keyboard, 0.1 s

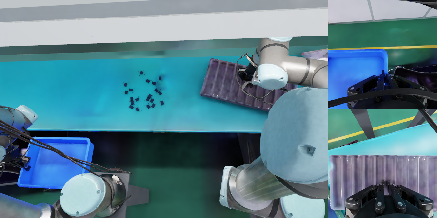R 285 799 438, 0 100 0, -95 0 31, 12. L -729 941 125, 5 94 -35, -100 7 4, 5. Camera 867, -9 92 39, 100 9 0

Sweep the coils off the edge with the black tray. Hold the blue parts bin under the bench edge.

R> x12 L> x5
